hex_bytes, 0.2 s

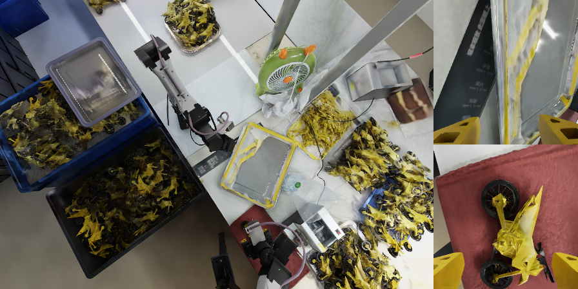R 156 888 -230, -15 97 19, 91 6 41, 69. L 47 868 148, 58 78 -24, 72 -63 -30, 44. Camera 955, 0 98 18, 100 0 0

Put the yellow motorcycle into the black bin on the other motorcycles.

80A8037B67F97887F140380080080080080080088B
